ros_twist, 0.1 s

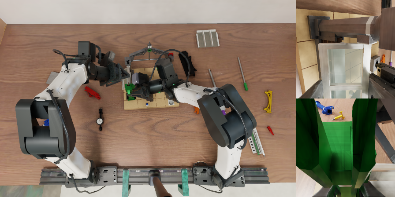R 336 105 86, -9 94 -31, 100 8 -4, 22. L 398 133 101, 21 -68 -70, 4 -71 70, 47. Camera 62 32 784, 33 -1 -94, 0 -100 0

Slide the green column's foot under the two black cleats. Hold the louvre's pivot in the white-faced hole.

right_twist: {linear: {x: 0.025, y: 0.002, z: 0.000}, angular: {x: 0.00, y: -0.01, z: 0.06}}
right_gripper: {position: 0.000}
left_twist: {linear: {x: 0.000, y: 0.000, z: 0.000}, angular: {x: 0.00, y: 0.00, z: 0.00}}
left_gripper: {position: 0.003}
